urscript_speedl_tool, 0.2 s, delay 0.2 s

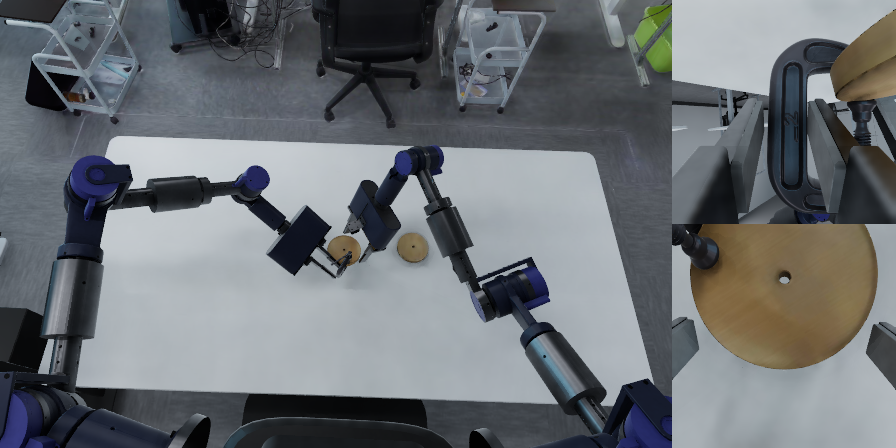R 68 1133 491, -32 92 -24, -41 9 91, 90. L 12 1122 412, 73 49 -47, 58 -11 80, 23. Camera 1236, 1 90 44, 100 -1 0

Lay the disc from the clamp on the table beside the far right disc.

speedl(in_tool([0.009, -0.002, 0.004, 0.00, 0.00, 0.00]), a=5) # right
rq_move(0) # right
speedl(in_tool([0.000, 0.000, 0.000, 0.00, 0.00, 0.00]), a=5) # left
rq_move(255) # left
